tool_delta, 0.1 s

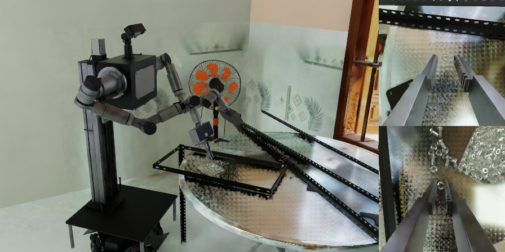R 113 816 1766, 36 91 -23, -52 -1 -86, 11. L 300 759 1986, 53 81 24, 42 -1 -91, 24. Camera 845, 0 34 94, 100 0 0

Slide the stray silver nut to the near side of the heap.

R501496500501500498489 L500499502500500500501
